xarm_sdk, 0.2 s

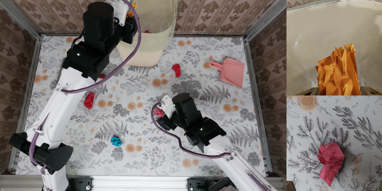R 314 -109 93, 35 35 -87, 75 -66 3, 71. L 598 38 316, 86 -37 -35, -39 -92 0, 29. Camera 214 -14 750, 25 0 -97, 1 -100 0
right.set_servo_cartesian([314.0, -109.2, 92.8, 177.8, -29.8, 49.6])
right.set_gripper_position(635)
left.set_servo_cartesian([598.3, 37.5, 316.0, 179.4, -69.5, -22.5])
left.set_gripper_position(258)

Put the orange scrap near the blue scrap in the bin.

right.set_servo_cartesian([305.2, -108.5, 86.0, 179.8, -29.4, 49.5])
right.set_gripper_position(627)
left.set_servo_cartesian([604.3, 36.8, 358.6, 181.9, -77.8, -26.8])
left.set_gripper_position(0)
